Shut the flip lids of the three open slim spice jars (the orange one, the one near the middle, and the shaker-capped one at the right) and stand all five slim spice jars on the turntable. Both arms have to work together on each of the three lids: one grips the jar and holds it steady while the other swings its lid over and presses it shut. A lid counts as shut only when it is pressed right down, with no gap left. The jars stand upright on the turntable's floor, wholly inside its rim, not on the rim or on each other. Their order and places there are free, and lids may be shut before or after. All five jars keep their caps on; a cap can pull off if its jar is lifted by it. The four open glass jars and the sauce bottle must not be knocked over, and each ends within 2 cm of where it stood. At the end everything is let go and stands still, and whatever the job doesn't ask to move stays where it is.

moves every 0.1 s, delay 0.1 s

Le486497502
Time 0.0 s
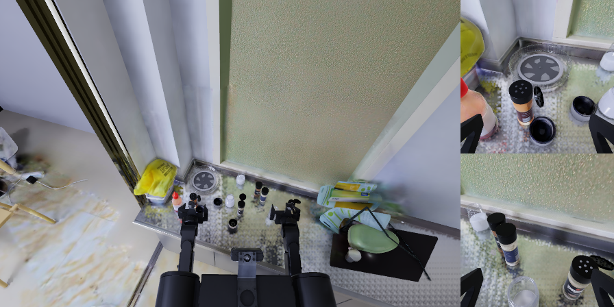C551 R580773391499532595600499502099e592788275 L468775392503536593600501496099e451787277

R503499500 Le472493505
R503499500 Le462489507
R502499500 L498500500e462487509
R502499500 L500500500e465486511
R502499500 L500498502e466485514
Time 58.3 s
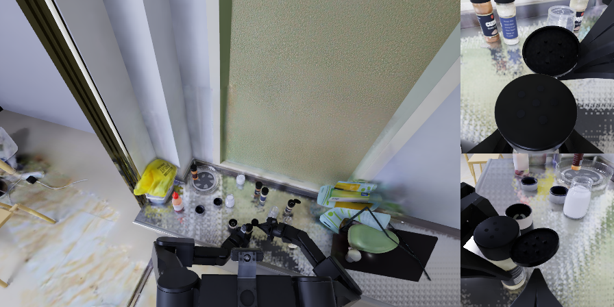C551 R548796374417538541544500590000e635762296 L540803371560541569576499435037e441761337

R494477501499499498500
R491472496500498498500
R490473495500499497500
R488478491500499496500
R486480489499498495500
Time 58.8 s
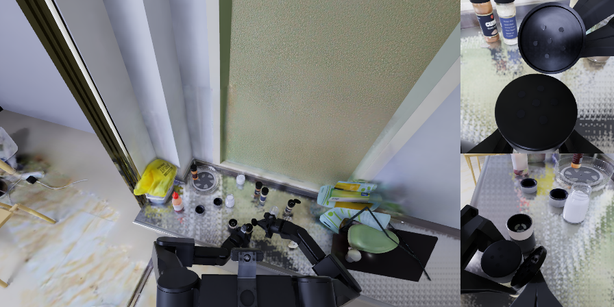C551 R545788374420546540545501589000e635762298 L540803371560541569576499435037e441761337

R482486486499498496500
R480489487500498498500
R484494488
R484498490500498500500
R487503491
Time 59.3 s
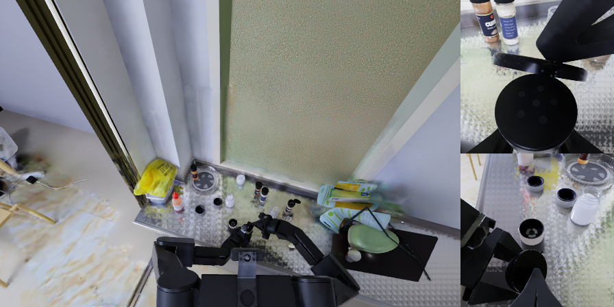C551 R540784370423552538544500590000e634763299 L540803371560541569576499435037e441761337

R488505491499499500500
R489503492
R492506493
R494508493
R495511493
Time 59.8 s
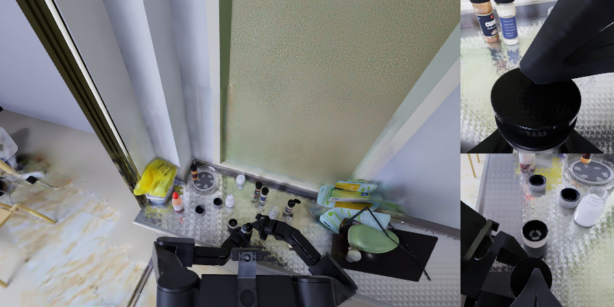C551 R538785369424552538544499590000e632764299 L540803371560541569576499435037e441761337

R495510493
R496508495
R497507495
R497507495
R497507495
R497507495
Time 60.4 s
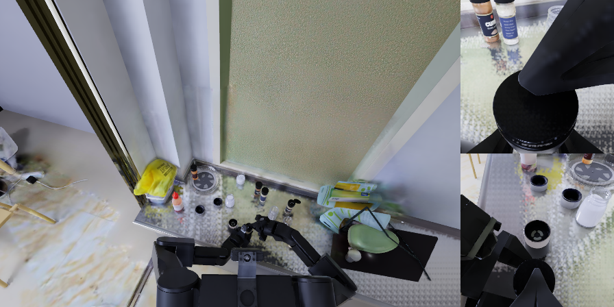C551 R537786369423551538544498590000e632764299 L540803371560541569576499435037e441761337

R497506496
R498506496
R498506496
R499506496
R499506496
R504496494
R509486491
R521483486
R533483484
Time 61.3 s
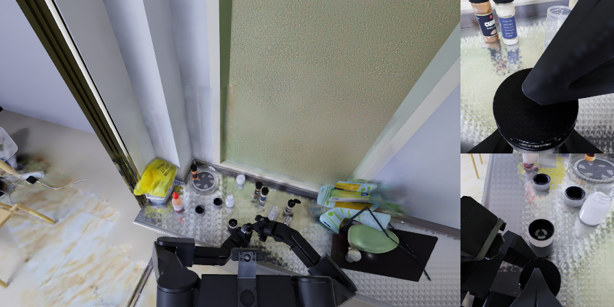C551 R538785365422552536543502590000e634763297 L540803370560541569576499435037e441761337

R541485486502500498500
R526489492
R523488502500496495514
R528487509498492493508
R532487517500495491506
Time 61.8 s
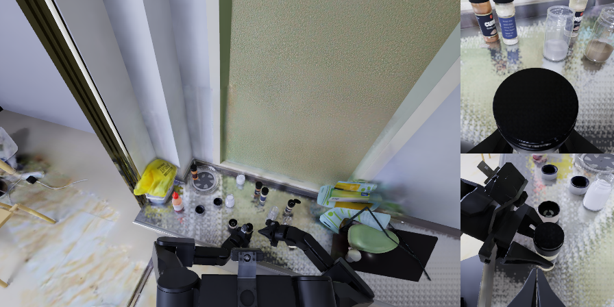C551 R550782359422556527535503594008e643754294 L540803370560541569576499435037e441760337

R536493527500496488504 L499489501
R528494525498490488506 L498479502
R528492531499492488511 L499469512501499499490
R528492531499495489508 L500464519501498498490
R525495523498494490500 L496466526501496499490
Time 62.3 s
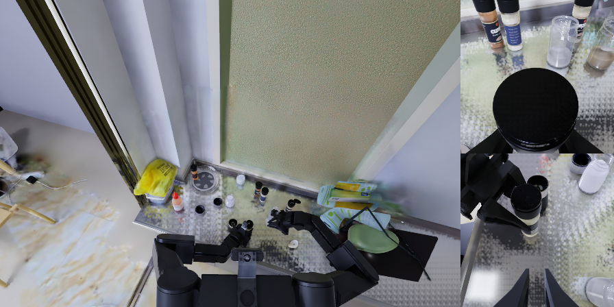C551 R563781369432572514521501598017e646743307 L539795375557542570578500437037e441757341

R524493523500494491508 L496466526502496498490
R523492524500495491507 L497468525501496498490
R521492523500494491500 L497469525500496499490
R514492517501497495500 L499477516
R510492517501497496508 L497479518502498498490
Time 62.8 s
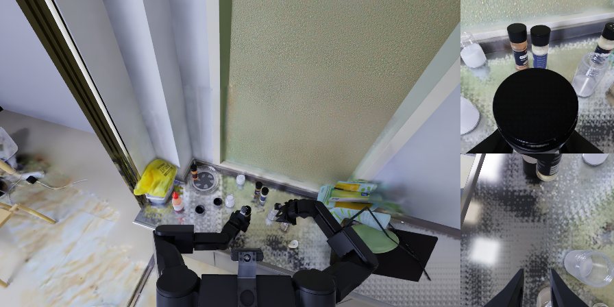C551 R574781378444583506510500599023e645736317 L536783389551542575583501444037e441750346

R512493516500493493508 L494482520500497498490
R515490525501494492505 L490477530501495499490
R510489519502497496500 L493480523502496499490
R510492516501497496507 L489489523501496500490
R513493516501494493507 L484496525499495500490
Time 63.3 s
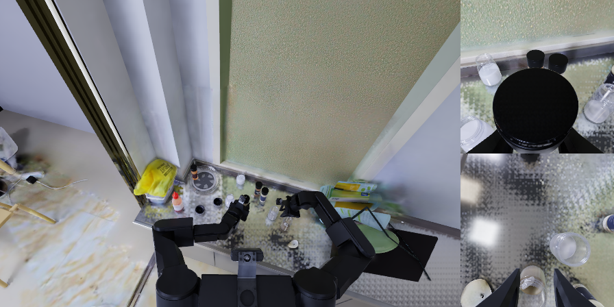C551 R580782382455589498498501600033e643731325 L534775397548541578585499448037e440745349

R515489524502494492505 L478492535500492500490e493496499
R508489517502496496500 L482491526501494500490e494498499
R510492516502497496507 L480496524501494501490
R514494517502494493507 L478500526501494501490
R517492524503494491505 L472500534501492501490
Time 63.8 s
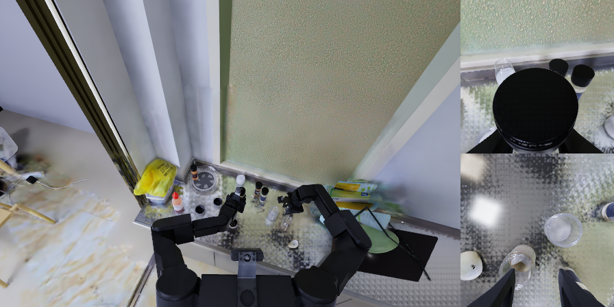C551 R587781388467594495487501599042e640727332 L528774409541541581589499455037e438744349

R509490518502497495500 L477498526501494501490
R510492516502497495507e494485513 L478498525500494501490
R516493517503493492507 L478499527500494500490
R517489523504493491505 L473497534501492500490
R506489518503497496500 L480497524501494500490
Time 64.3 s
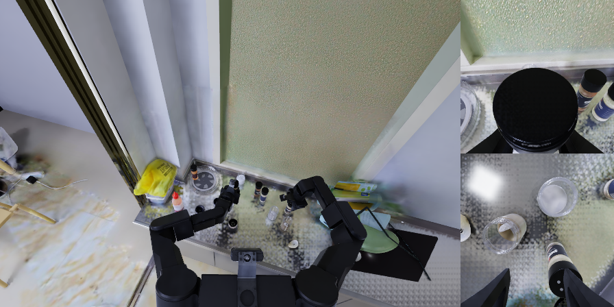C551 R594782395481598493476502597049e635720339 L518774423532541585594499465037e437742350

R509487516504496495507 L481497523501494500490
R513495517504494494507 L480499526500494500490
R514492518504492493505 L474498534500492500490
R504489515504494496500 L481496524501495500490
R494496507503496499500 L485498521501495500490
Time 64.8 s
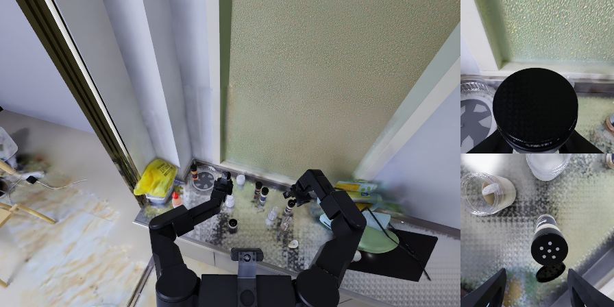C551 R603782402494600496470502595056e632711344 L507774435522541588597500476037e437740351

R492506504502497501500e496487505 L484502524500495500490
R496511503e495486507 L480501531500493499490
R500502502501498498500 L483498522501495500490e505501502
R497494504 L482503519500495500490e504503500
R495490505 L480512519500495499490
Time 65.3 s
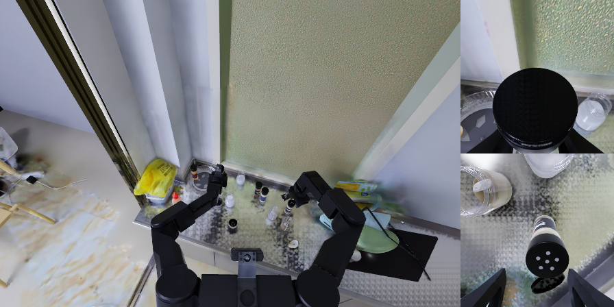C551 R602787402495600496468502595056e630708347 L499774446516540590598501483037e439739352

R495490505e497481504 L477521521499494499490
R495491505e497479505 L481517512498495500490
R502490504 L480519509498495500490
R498495502 L480522510499496499490
R497498500 L476528513499495499490
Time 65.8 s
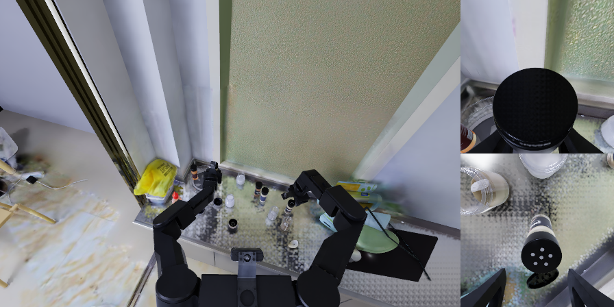C551 R601785403494600497467501594056e629703348 L490780454510539592599500489037e441740353

Re497485503 L480524507498495500490
Re496483504 L480527505497495500490
R505497500 L481530506498496500490
L479535508498495500490
R498501499 L481540503497496500490
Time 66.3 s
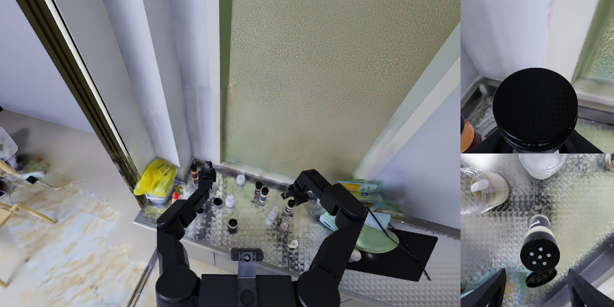C551 R601785403494600497466501594056e628700349 L480789460504538592600500496037e445741354

R498501499 L486542500497497500490
Re495488504 L494535496497498500504
Re495486504 L500529493497498500500
R505498501 L501519493
L504513495
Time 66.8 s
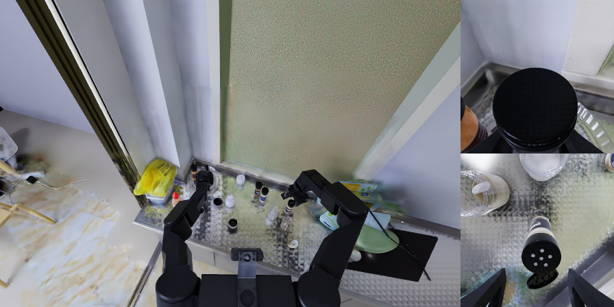C551 R601785403494600497467500594056e628698349 L476798462500539592600501499037e451742355

L503510495498501499514
L503509495498501499506
L503508495499500499512
Re495490503 L502508495499500499506
Re495489504 L502506489499500499505
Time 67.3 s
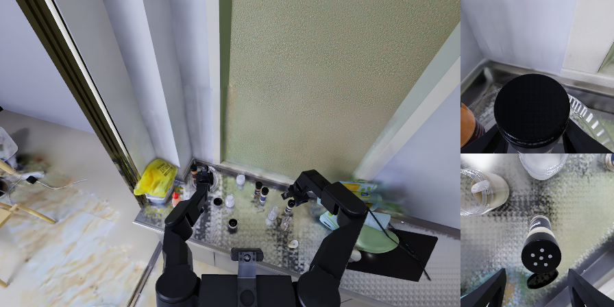C551 R601785403492600498468500595056e627697349 L476799462500540592600501500050e450743354

R500498501 L502503484
R496500500 L504493475
R496501500 L498485469
R498501499 L500486476501503500500
R498501499 L506484479501504499500
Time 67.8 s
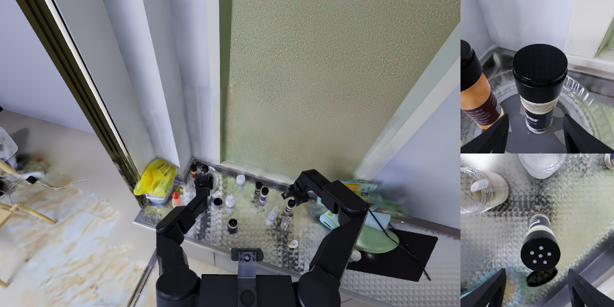C551 R601785403494600498467500594056e626695350 L475798451499542591600500501050e441747349

L507480482
Re496493502 L508480480502503499500e481504486
Re496492503 L500486483e484504488
R502498501 L499493486
L499491491
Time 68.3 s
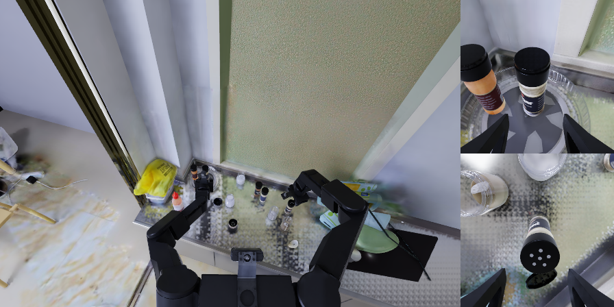C551 R601785403494600498467500594056e625693351 L477791443501541591600499500050e433747344

L498490493
L497491494
L496492494
L496493494
L496493494
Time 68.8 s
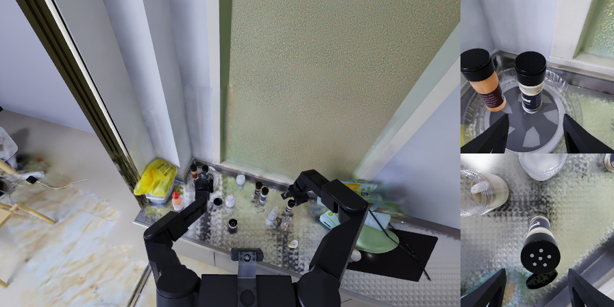C551 R601785403494600497467500594056e625693351 L478787441501541591600499499050e431747343

L497495494
L497497496
L497499497
L496500498
L495501498
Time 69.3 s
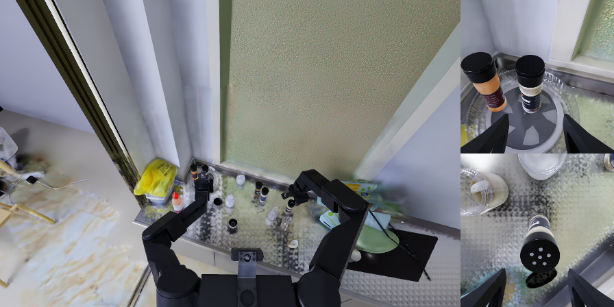C551 R601785403494600498467500594056e625693351 L478785440501541591600498499050e429747342

L495501498
L495501498
L496501498
hold
hold
hold
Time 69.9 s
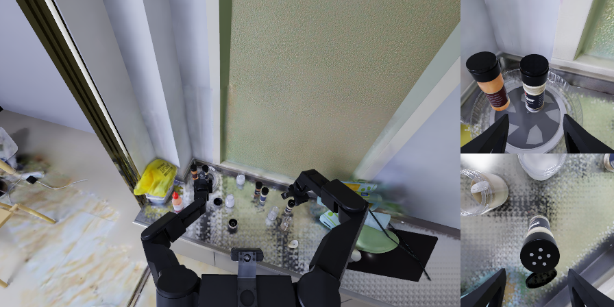C551 R601785403494600498467500594056e625693351 L477785439501540591600499499050e429746342

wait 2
R498503500500498500500
R497507500500495500500
R499513501500493498500
R498518498499494499500
R498522497500496499500
R501528494
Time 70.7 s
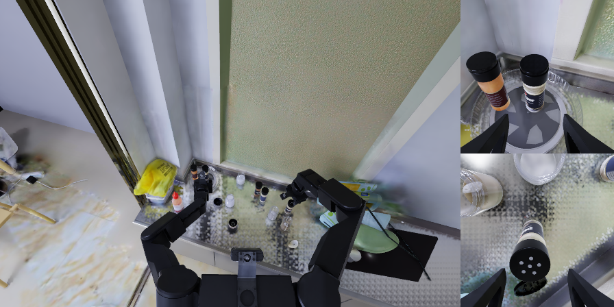C551 R598788405492600499459497591056e623694353 L477785439501540591600499499050e429746342

R504530492498499498500
R503534492497500498500
R503542488496500498500
R503550483495499497500
R500500500500500500500
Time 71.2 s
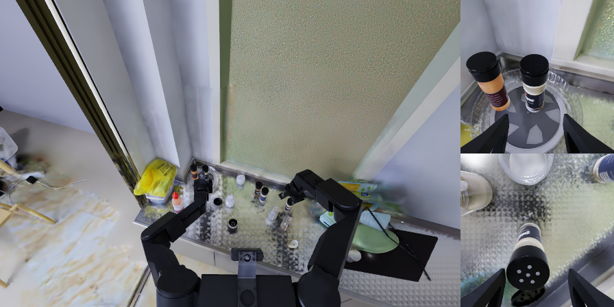C551 R597789408490599502459494591057e621694354 L477785439501540591600499499050e428746342

R500500500500500500500
R503510500
R507514492497501499500
R507506496
R506504499
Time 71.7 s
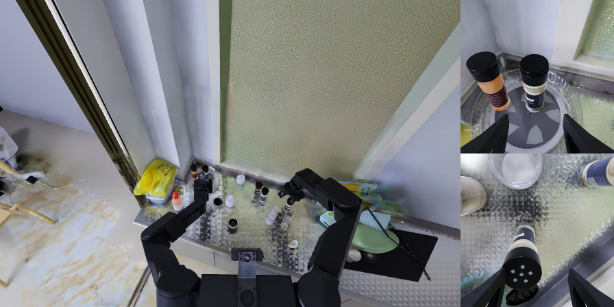C551 R595787409489599503459493591057e621694354 L477785439501540591600499499050e428746342

R506504498
R508505497499501498506
R509505495498501497506
R510505494497501497509
R510506494497501497507
R510506495497501497510
